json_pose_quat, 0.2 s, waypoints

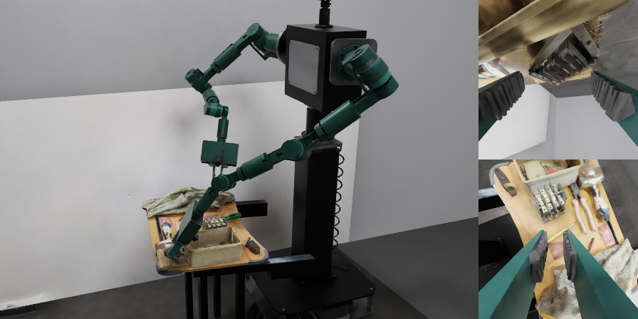R 346 -119 183, 26 40 -88, 90 -42 8, 19. L 591 145 70, 51 -22 -83, 35 94 -3, 79. Camera 900 1677 966, -32 -88 -34, -94 34 0
{"right": {"position": [0.346, -0.119, 0.183], "rotation": [0.097, -0.812, -0.530, -0.225], "gripper": 0.019}, "left": {"position": [0.591, 0.145, 0.070], "rotation": [0.281, 0.167, 0.943, -0.066], "gripper": 0.079}}

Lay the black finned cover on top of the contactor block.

{"right": {"rotation": [0.099, -0.811, -0.530, -0.226], "gripper": 0.018}, "left": {"position": [0.591, 0.144, 0.063], "rotation": [0.282, 0.167, 0.943, -0.066], "gripper": 0.078}}
